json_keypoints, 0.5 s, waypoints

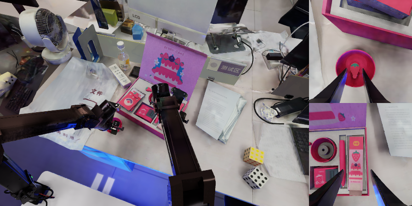R 463 -130 117, 45 -13 -88, -27 -96 0, 59. L 351 136 28, 31 -1 -95, -3 -100 0, 32. Camera 119 -162 756, 50 16 -85, 31 -95 0
{"right": {"points": [408.5, -114.1, 222.9, 473.9, -91.7, 117.1, 452.3, -167.4, 117.0]}, "left": {"points": [313.4, 136.9, 142.0, 350.4, 109.9, 28.1, 351.8, 162.1, 28.1]}}

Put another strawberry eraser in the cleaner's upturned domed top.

{"right": {"points": [408.1, -113.8, 223.5, 473.5, -91.8, 117.8, 452.0, -167.0, 117.8]}, "left": {"points": [340.2, 133.0, 227.4, 375.4, 89.1, 115.2, 387.4, 161.5, 114.7]}}
